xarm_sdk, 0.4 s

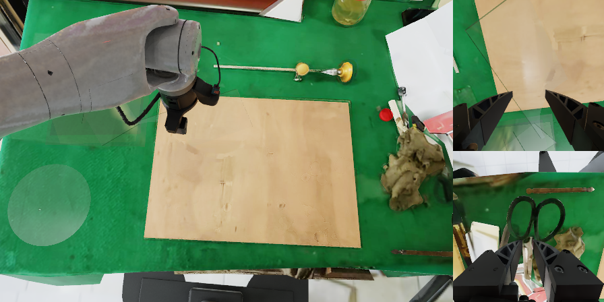R 353 -528 73, -1 0 -100, -2 100 0, 17. L 490 83 66, 0 0 -100, -100 9 0, 68. Camera 190 -35 750, 31 3 -95, 8 -100 0
right.set_servo_cartesian([353.4, -527.6, 73.4, -179.9, -0.7, -179.1])
right.set_gripper_position(165)
left.set_servo_cartesian([490.5, 82.6, 66.4, -179.9, 0.2, -95.3])
left.set_gripper_position(648)

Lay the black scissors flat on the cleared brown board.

right.set_servo_cartesian([361.6, -409.7, 86.4, -179.9, 0.1, -179.6])
right.set_gripper_position(0)
left.set_servo_cartesian([514.3, 212.1, 68.2, -179.9, 0.2, -76.8])
left.set_gripper_position(261)
